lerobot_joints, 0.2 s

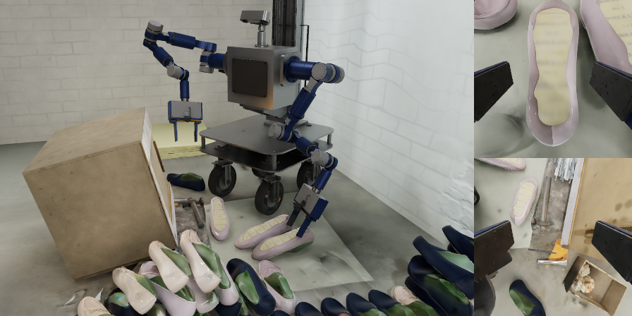R joints 14 69 -28 -108 75 45 30, 361 -149 383, 30 33 -90, 89 -44 14, 86. L joints -102 -116 27 -105 -5 89 95, 308 437 113, 40 -24 -88, -52 -85 0, 86. Camera 1574 1257 960, -70 -63 -34, -67 74 0
{"right_j1.pos": 14.4, "right_j2.pos": 69.4, "right_j3.pos": -28.0, "right_j4.pos": -108.1, "right_j5.pos": 75.4, "right_j6.pos": 44.7, "right_j7.pos": 29.6, "right_grip.pos": 100, "left_j1.pos": -102.0, "left_j2.pos": -116.0, "left_j3.pos": 27.2, "left_j4.pos": -104.6, "left_j5.pos": -5.5, "left_j6.pos": 89.1, "left_j7.pos": 94.9, "left_grip.pos": 100}

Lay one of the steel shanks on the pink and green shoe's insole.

{"right_j1.pos": 14.4, "right_j2.pos": 69.4, "right_j3.pos": -28.0, "right_j4.pos": -108.1, "right_j5.pos": 75.4, "right_j6.pos": 44.7, "right_j7.pos": 29.6, "right_grip.pos": 100, "left_j1.pos": -105.1, "left_j2.pos": -121.0, "left_j3.pos": 27.7, "left_j4.pos": -112.9, "left_j5.pos": -1.7, "left_j6.pos": 93.0, "left_j7.pos": 92.1, "left_grip.pos": 100}
